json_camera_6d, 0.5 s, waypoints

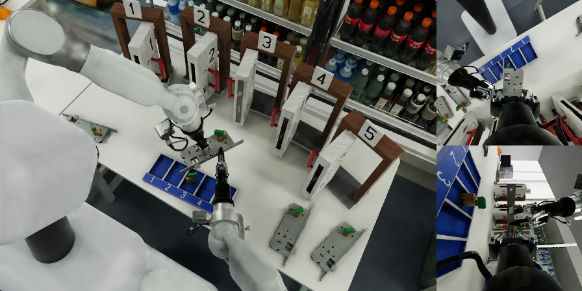R 9 18 1198, -3 -87 50, 0 -50 -87, 20. L -43 13 1197, 18 40 90, -50 -75 44, 68. Camera 1179, 0 -51 -86
{"right": {"position": [0.009, 0.018, 1.198], "rotation": [-0.999, 0.030, -0.013, -0.004, -0.496, -0.868], "gripper": 0.020}, "left": {"position": [-0.043, 0.013, 1.197], "rotation": [-0.846, 0.529, -0.067, -0.502, -0.748, 0.435], "gripper": 0.068}}

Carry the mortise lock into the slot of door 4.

{"right": {"position": [0.009, 0.021, 1.199], "rotation": [-0.999, 0.030, -0.012, -0.005, -0.497, -0.868], "gripper": 0.000}, "left": {"position": [-0.042, 0.014, 1.196], "rotation": [-0.845, 0.530, -0.070, -0.503, -0.744, 0.440], "gripper": 0.084}}
